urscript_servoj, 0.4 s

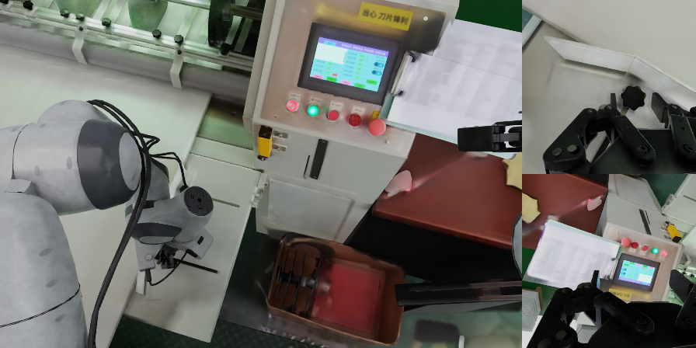R joints -5 -62 -8 -160 -4 126 -10, 349 -302 649, 47 -1 -88, -1 100 -1, 88. L joints 4 59 -3 -123 83 151 -5, 371 283 21, -9 45 -89, 98 21 1, 49. Camera 110 16 1098, 41 -2 -91, -5 -100 0
servoj([-0.0789, -1.0852, -0.1317, -2.7868, -0.0708, 2.1978, -0.1715]) # right
rq_move(0) # right
servoj([0.0639, 1.0258, -0.0561, -2.1452, 1.4560, 2.6318, -0.0921]) # left
rq_move(111) # left

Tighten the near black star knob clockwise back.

servoj([0.0834, 1.0295, -0.0668, -2.1409, 1.4487, 2.6267, -0.0660]) # left
rq_move(112) # left
